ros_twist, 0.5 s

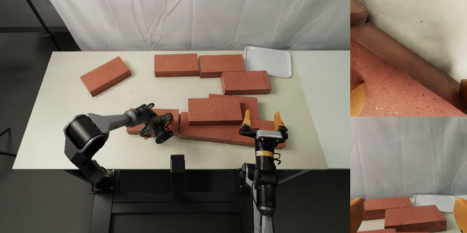R 180 -316 257, 99 -11 9, -11 -99 -3, 100. L 227 72 46, 20 -14 -97, -49 85 -22, 100. Camera -177 -5 952, 46 1 -89, -1 -100 -1

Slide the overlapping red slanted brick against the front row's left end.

right_twist: {linear: {x: 0.000, y: 0.000, z: 0.000}, angular: {x: 0.00, y: 0.00, z: 0.00}}
right_gripper: {position: 0.100}
left_twist: {linear: {x: 0.000, y: -0.012, z: 0.000}, angular: {x: 0.00, y: 0.00, z: -0.05}}
left_gripper: {position: 0.100}
